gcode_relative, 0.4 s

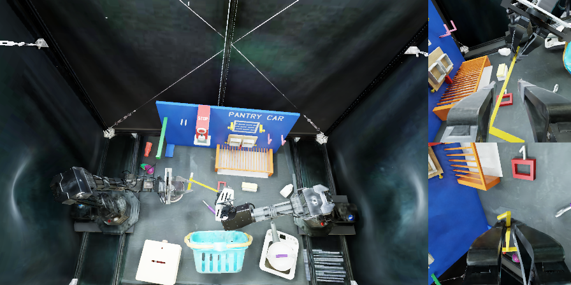R 65 -10 149, 69 3 -72, -71 21 -67, 4. L 82 123 183, 1 -100 -5, -96 1 -27, 25. Camera -231 66 1244, 45 -4 -89, 1 -100 5

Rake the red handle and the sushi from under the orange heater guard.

T1 G91 G1 X6.8 Y8.9 Z13.6 A-11.4 B-3.8 C11.7 S0.0
T2 G91 G1 X0.0 Y0.0 Z0.0 A0.0 B0.0 C0.0 S25.9
